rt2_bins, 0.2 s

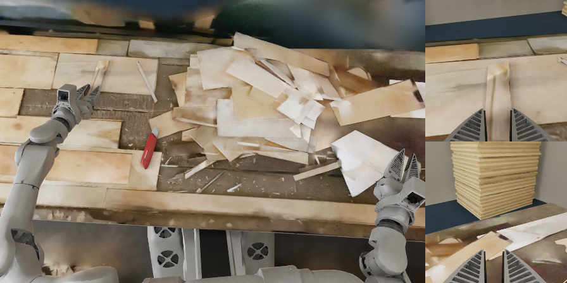R 296 -544 241, 77 -54 -34, -57 -82 1, 20. L 678 399 23, 78 -19 -59, -23 -97 0, 29. Camera 86 14 1151, 30 -3 -95, -7 -100 1

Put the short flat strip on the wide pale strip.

0 127 127 128 128 128 127 212 128 128 128 128 128 128 158
